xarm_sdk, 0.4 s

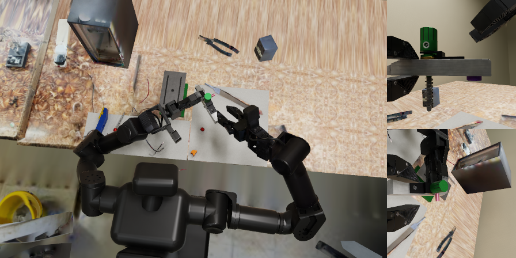R 389 -218 317, 62 57 -54, 60 -78 -14, 40. L 472 -120 257, 61 -80 -2, 3 5 -100, 26. Camera -20 -146 1445, 28 3 -96, 13 -99 0
right.set_servo_cartesian([389.0, -217.6, 316.7, -165.6, -55.9, 25.6])
right.set_gripper_position(327)
left.set_servo_cartesian([471.6, -120.2, 256.7, -91.4, 3.2, -142.8])
left.set_gripper_position(214)

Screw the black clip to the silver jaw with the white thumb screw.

right.set_servo_cartesian([387.8, -239.1, 311.5, -160.6, -55.0, 20.8])
right.set_gripper_position(335)
left.set_servo_cartesian([471.6, -120.2, 256.8, -91.3, 3.3, -142.8])
left.set_gripper_position(0)
